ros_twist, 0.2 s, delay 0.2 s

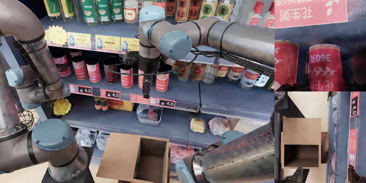R 230 -5 -128, 0 0 -100, 100 -9 0, 88. L 516 492 -214, 90 -26 -35, 27 96 -1, 65. Camera -328 -6 373, 74 6 -67, 8 -100 0

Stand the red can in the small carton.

right_twist: {linear: {x: 0.000, y: 0.000, z: 0.000}, angular: {x: 0.00, y: 0.00, z: 0.00}}
right_gripper: {position: 0.088}
left_twist: {linear: {x: -0.028, y: -0.005, z: 0.003}, angular: {x: 0.01, y: -0.01, z: -0.08}}
left_gripper: {position: 0.024}
